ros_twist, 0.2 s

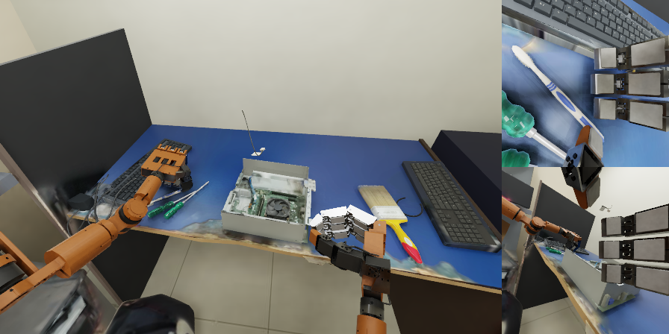R 428 -154 208, 29 95 -11, -71 30 64, 35, tips -132 -56 129, -135 -96 128, -111 -122 126, -90 -148 113. L 795 282 17, -16 10 -98, 74 67 -5, 20, tips -136 66 122, -119 92 121, -92 114 118, -69 139 107. Base. Camera 82 -3 679, 78 0 -62, -1 -100 -1

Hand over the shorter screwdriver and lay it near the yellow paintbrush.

right_twist: {linear: {x: 0.000, y: 0.000, z: 0.000}, angular: {x: 0.00, y: 0.00, z: 0.00}}
right_gripper: {position: 0.034}
right_thumb: {thumb_x: 0.000, thumb_y: 0.000, thumb_z: 0.000}
right_index: {index_x: 0.000, index_y: 0.000, index_z: 0.000}
right_middle: {middle_x: 0.000, middle_y: 0.000, middle_z: 0.000}
right_ring: {ring_x: 0.000, ring_y: 0.000, ring_z: 0.000}
left_twist: {linear: {x: 0.003, y: -0.022, z: 0.047}, angular: {x: -0.03, y: -0.02, z: -0.02}}
left_gripper: {position: 0.025}
left_thumb: {thumb_x: 0.000, thumb_y: -0.005, thumb_z: 0.005}
left_index: {index_x: -0.026, index_y: 0.026, index_z: 0.011}
left_middle: {middle_x: -0.028, middle_y: 0.031, middle_z: 0.018}
left_ring: {ring_x: -0.026, ring_y: 0.031, ring_z: 0.017}
cmd_vel: {linear: {x: 0.000, y: 0.000}, angular: {z: 0.00}}
